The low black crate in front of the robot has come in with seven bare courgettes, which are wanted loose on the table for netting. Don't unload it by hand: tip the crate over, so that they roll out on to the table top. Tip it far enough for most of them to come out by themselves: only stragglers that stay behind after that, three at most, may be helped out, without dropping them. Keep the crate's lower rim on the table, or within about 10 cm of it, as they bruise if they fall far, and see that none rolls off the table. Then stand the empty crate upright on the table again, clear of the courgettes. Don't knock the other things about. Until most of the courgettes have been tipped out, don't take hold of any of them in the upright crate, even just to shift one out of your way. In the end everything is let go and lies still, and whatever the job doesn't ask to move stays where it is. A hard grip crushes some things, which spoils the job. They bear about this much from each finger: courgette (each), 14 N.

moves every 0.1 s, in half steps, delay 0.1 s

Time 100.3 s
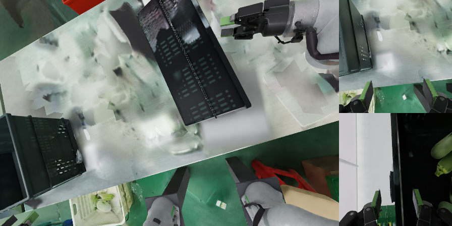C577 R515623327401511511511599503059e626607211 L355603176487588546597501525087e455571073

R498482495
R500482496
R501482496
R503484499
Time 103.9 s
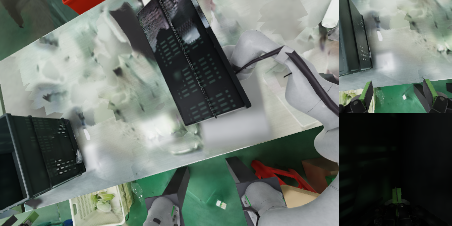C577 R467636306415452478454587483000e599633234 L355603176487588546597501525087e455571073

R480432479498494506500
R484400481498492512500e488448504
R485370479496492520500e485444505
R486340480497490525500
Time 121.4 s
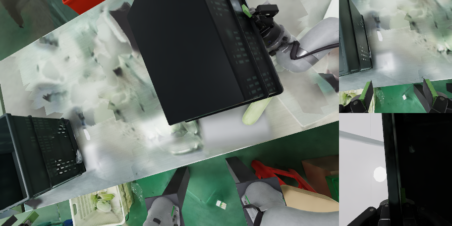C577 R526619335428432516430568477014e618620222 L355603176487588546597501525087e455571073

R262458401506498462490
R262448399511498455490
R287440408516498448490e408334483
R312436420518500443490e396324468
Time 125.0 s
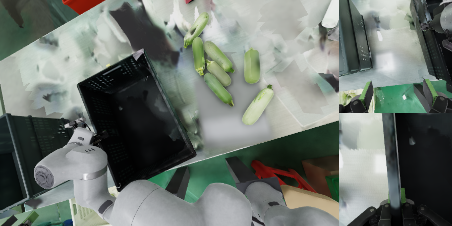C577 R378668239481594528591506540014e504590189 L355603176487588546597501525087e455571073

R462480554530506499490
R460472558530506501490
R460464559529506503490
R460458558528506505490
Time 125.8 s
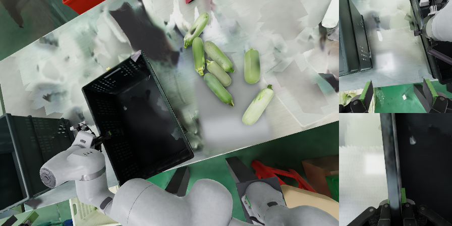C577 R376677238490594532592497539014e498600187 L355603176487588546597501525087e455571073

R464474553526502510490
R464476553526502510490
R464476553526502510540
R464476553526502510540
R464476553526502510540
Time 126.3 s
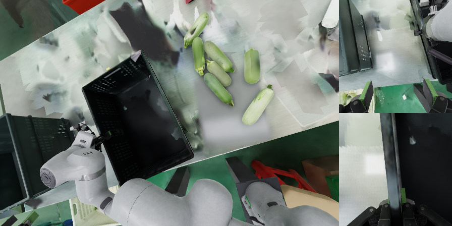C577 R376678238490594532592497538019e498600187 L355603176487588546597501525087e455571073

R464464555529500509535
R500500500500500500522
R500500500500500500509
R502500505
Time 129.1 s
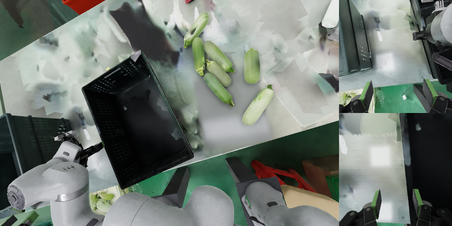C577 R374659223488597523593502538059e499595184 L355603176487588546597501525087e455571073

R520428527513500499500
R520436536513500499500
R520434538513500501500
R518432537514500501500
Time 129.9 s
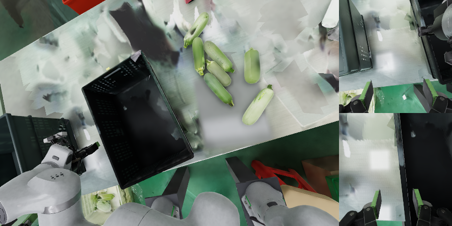C577 R377649226488595527593501538059e501590182 L355603176487588546597501525087e455571073

R501506498
R497510497
R496508500
R495504502
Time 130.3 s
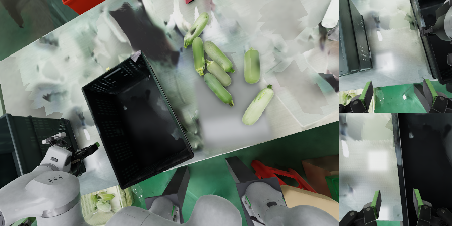C577 R378649226489595529592499538059e502589181 L355603176487588546597501525087e455571073

R493500502
R493500502
R493500502
R493500502
R493500502
R493500502
R493500502
R493500502
R493500502
R493502502
R496502500
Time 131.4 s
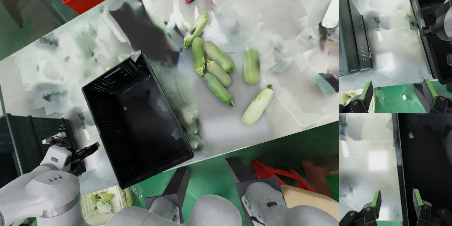C577 R378648226489595529592499538059e502589181 L355603176487588546597501525087e455571073

R496504500
hold
hold
hold
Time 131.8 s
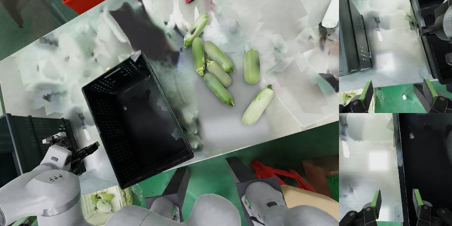C577 R377649226488595528592500538059e502590181 L355603176487588546597501525087e455571073

hold
hold
hold
hold
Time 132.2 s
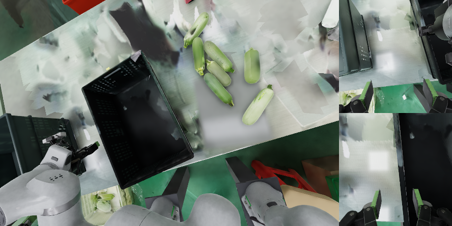C577 R377649226488595528592500538059e501590181 L355603176487588546597501525087e455571073

done
